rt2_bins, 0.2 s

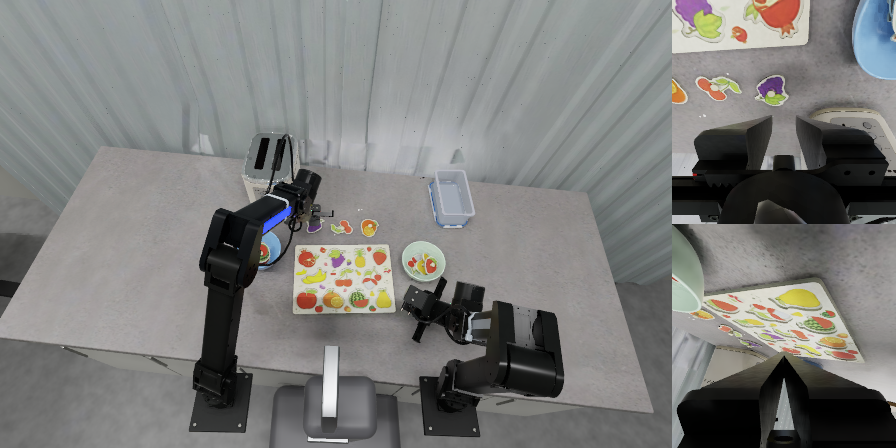R 232 -188 93, 50 56 -66, -85 47 -25, 0. L 469 101 113, 37 -2 -93, 3 100 -1, 24. Camera -104 19 1037, 52 -1 -86, 2 -100 2

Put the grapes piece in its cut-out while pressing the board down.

0 128 132 118 128 128 150 255 143 119 115 128 146 127 188
